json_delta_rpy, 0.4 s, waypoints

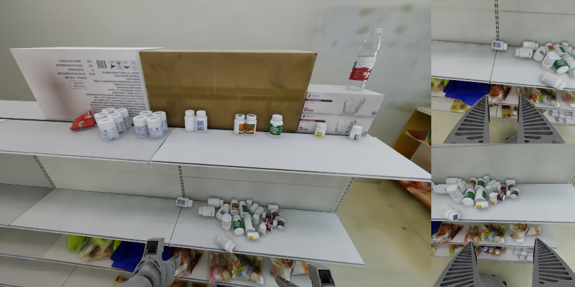R 351 -258 130, 67 1 -74, -1 -100 -2, 119. L 405 194 167, 67 -2 -74, -1 -100 2, 61. Base. Camera 59 24 855, 86 0 -50, 0 -100 0

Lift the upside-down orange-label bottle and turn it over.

{"right": {"position": {"x": 0.0, "y": 0.0, "z": -0.1}}, "left": {"position": {"x": 0.1, "y": -0.2, "z": 0.1}, "rotation": {"roll": -0.1, "pitch": 0.0, "yaw": 0.0}}, "base": {"forward": 19.4, "left": -2.2, "turn_left": 0.3}}
